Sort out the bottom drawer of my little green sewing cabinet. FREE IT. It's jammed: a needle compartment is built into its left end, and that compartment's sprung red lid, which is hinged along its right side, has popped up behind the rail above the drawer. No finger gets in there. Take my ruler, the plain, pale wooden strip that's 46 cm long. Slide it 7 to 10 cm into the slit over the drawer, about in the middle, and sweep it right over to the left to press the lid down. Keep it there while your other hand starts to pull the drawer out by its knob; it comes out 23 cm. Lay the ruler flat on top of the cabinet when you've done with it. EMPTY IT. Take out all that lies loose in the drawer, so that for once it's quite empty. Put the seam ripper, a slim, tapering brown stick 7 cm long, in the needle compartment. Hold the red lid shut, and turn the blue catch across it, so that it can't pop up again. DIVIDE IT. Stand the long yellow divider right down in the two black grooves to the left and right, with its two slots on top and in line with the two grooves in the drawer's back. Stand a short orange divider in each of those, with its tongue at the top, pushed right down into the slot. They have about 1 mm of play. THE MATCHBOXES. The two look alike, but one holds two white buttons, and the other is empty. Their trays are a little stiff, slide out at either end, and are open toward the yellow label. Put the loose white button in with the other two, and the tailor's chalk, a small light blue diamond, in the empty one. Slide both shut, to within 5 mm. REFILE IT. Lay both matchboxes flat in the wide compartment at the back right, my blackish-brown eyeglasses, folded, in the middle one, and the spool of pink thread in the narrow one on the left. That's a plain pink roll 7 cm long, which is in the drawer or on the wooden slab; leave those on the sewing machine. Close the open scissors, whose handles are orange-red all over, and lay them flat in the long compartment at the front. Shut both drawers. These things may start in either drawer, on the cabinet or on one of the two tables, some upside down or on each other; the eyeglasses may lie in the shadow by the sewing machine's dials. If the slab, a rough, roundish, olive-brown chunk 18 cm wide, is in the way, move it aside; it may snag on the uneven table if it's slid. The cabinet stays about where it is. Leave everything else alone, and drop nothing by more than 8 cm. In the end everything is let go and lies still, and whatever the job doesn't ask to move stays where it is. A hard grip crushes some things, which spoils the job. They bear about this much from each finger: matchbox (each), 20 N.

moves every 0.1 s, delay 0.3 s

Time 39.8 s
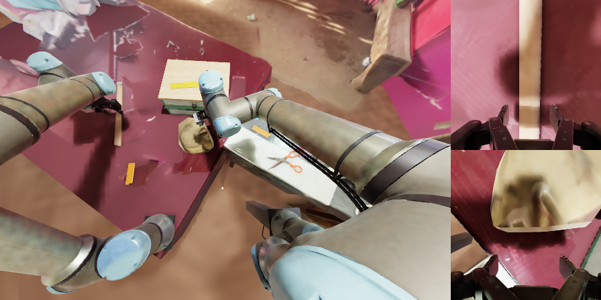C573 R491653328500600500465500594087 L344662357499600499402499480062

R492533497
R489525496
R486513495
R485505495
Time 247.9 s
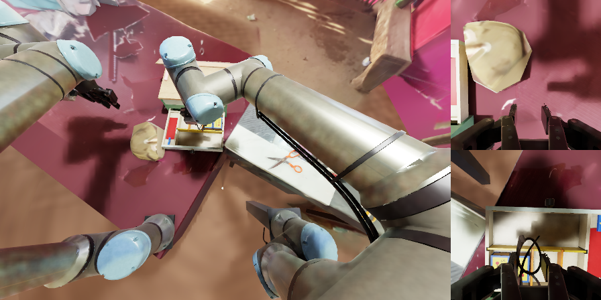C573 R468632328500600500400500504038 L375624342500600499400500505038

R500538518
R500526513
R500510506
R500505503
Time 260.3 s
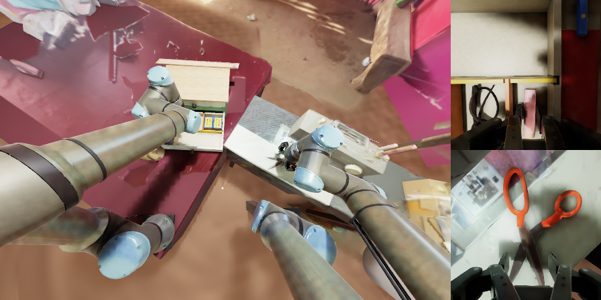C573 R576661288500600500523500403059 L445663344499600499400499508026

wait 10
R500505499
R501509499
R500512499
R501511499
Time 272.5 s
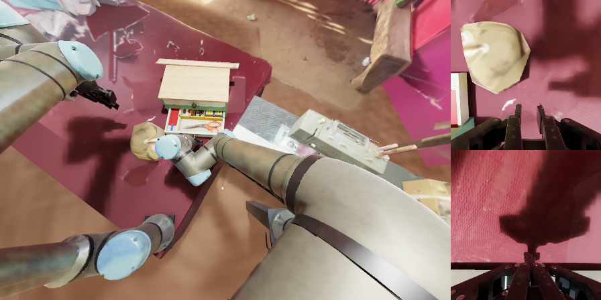C573 R460663319502591541400500505000 L374624342499600499400499508024

R502500540
R502500540
R502500535
R502500531
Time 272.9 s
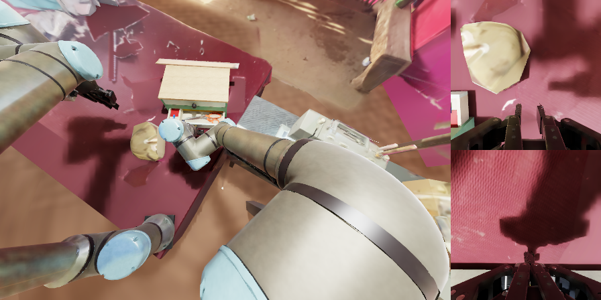C573 R460663334502591541400500505000 L374624342499600499400499508024

R501500522
R501500518
R501500514
R501500514
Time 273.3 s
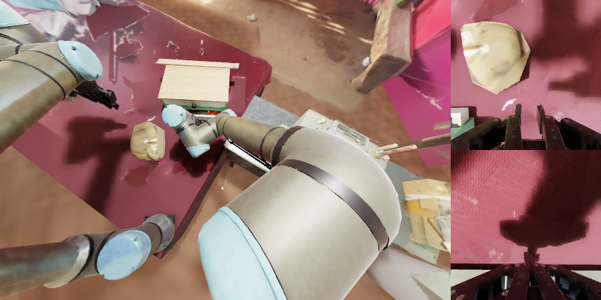C573 R461663345502591541400500505000 L374624342499600499400499508024

R501500513
R501500512
R501500508
R501500504
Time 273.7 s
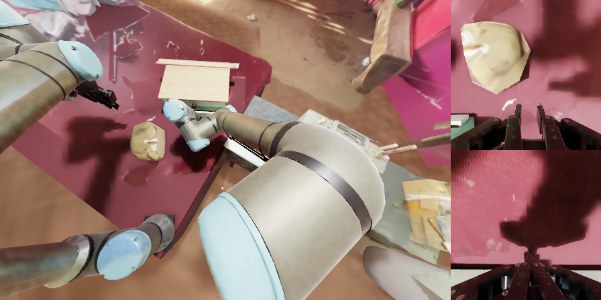C573 R461663350502591541400500505000 L374624342499600499400499508024

hold
hold
hold
hold
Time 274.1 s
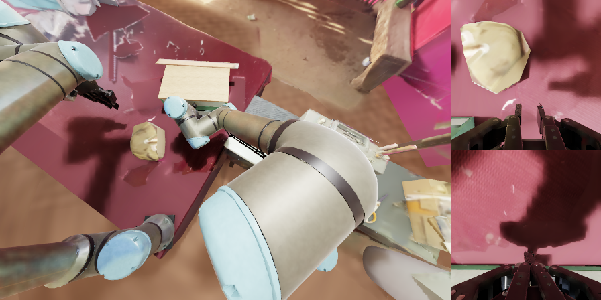C573 R462663352502591540400500505000 L374624342499600499400499508024

hold
R499500495
R499499489
R499496487
R499490490
R499485492
R499482491
R502468483500500500540
R505456475500500500540
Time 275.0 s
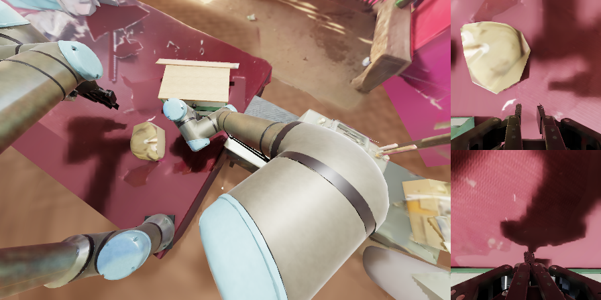C573 R461662348503591540400500506000 L374624342499600499400499508024

R514453470500500500540
R521460471500500500540
R521474479500500500532
R515482486500500500519
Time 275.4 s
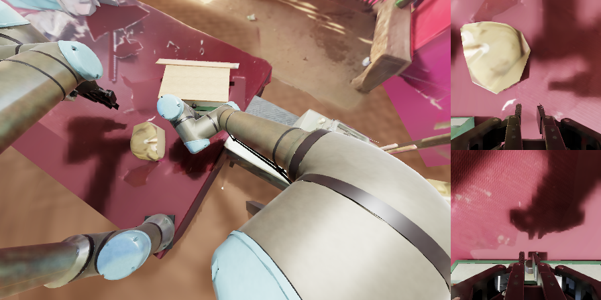C573 R463648341503592540400500506027 L374624342499600499400499508024

R506493494500499500506
R502496496
hold
hold
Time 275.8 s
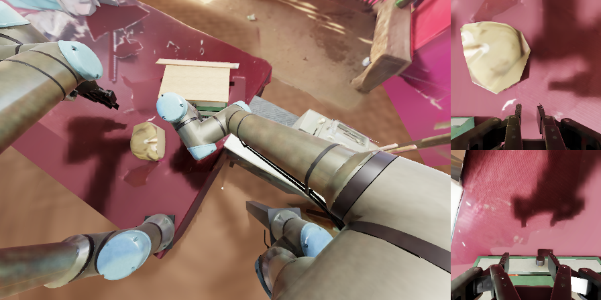C573 R469641335503592540400501506059 L374624342499600499400499508024

hold
hold
hold
hold
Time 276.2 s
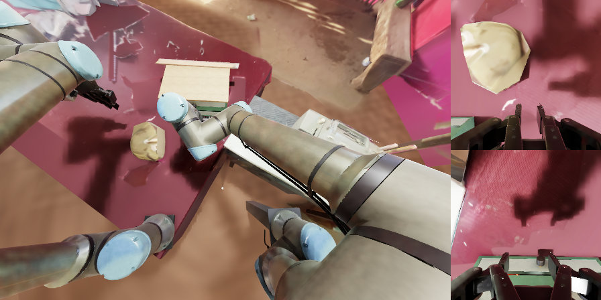C573 R469641335503592540400501505059 L374624342499600499400499508024

hold
hold
hold
hold
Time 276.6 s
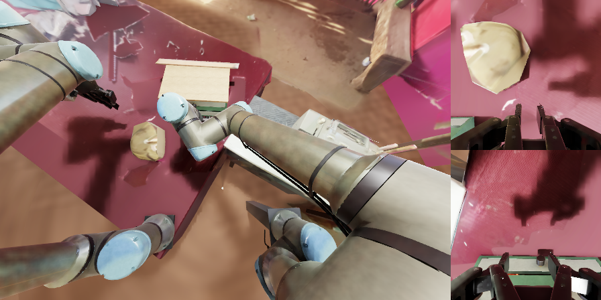C573 R469641334503592540400501505059 L374624342499600499400499508024

hold
hold
hold
hold
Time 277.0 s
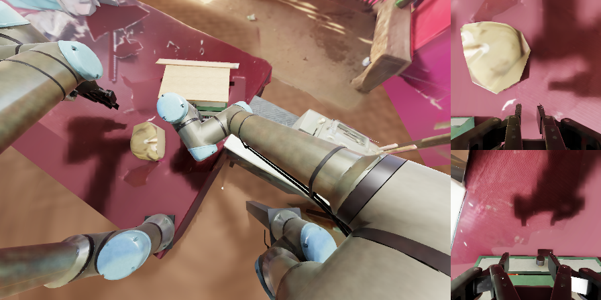C573 R469641334502592540400501505059 L374624342499600499400499508024

done
